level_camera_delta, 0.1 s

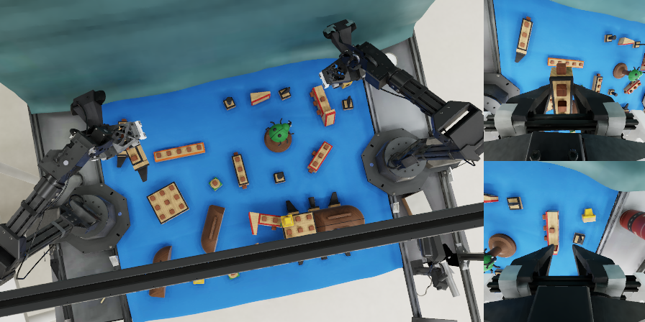R 281 1244 502, -4 100 5, 94 2 34, 30. L -296 1125 293, 20 94 29, 90 -29 31, 31. Camera 1399, 0 98 21, 100 0 0

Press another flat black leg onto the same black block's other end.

R550540488493523494499 L506501508501500500469
